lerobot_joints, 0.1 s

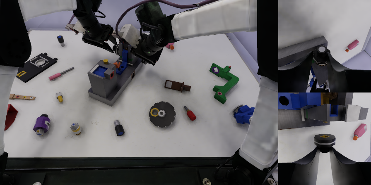R joints 32 109 77 -17 7 -41, 432 -92 83, 62 23 -76, 76 -41 50, 24. L joints -21 135 121 -51 4 -85, 508 63 84, 38 -21 -90, 81 -40 44, 33. Camera -85 -25 483, 64 -4 -76, -3 -100 3
{"right_j1.pos": 32.0, "right_j2.pos": 109.0, "right_j3.pos": 76.6, "right_j4.pos": -17.3, "right_j5.pos": 7.5, "right_j6.pos": -40.9, "right_grip.pos": 26, "left_j1.pos": -21.1, "left_j2.pos": 134.8, "left_j3.pos": 121.5, "left_j4.pos": -51.0, "left_j5.pos": 3.7, "left_j6.pos": -85.1, "left_grip.pos": 37}

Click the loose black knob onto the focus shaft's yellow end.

{"right_j1.pos": 32.0, "right_j2.pos": 109.0, "right_j3.pos": 76.6, "right_j4.pos": -17.3, "right_j5.pos": 7.5, "right_j6.pos": -40.9, "right_grip.pos": 0, "left_j1.pos": -21.2, "left_j2.pos": 135.7, "left_j3.pos": 120.3, "left_j4.pos": -47.5, "left_j5.pos": 4.8, "left_j6.pos": -86.4, "left_grip.pos": 36}
